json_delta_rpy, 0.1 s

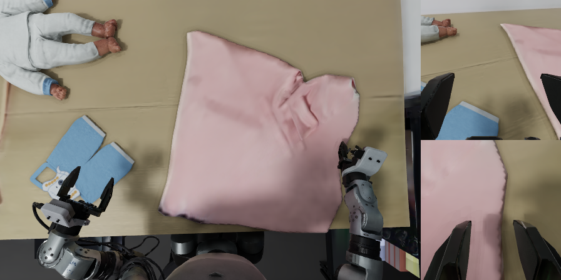R 288 -393 43, 74 -23 -63, -30 -95 0, 36. L 220 291 177, 90 -32 -28, -32 -95 6, 82. Camera 301 4 713, 1 2 -100, 0 -100 -2

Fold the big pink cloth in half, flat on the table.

{"right": {"position": {"x": -0.6, "y": -0.6, "z": -2.4}, "grip": 0.43}}
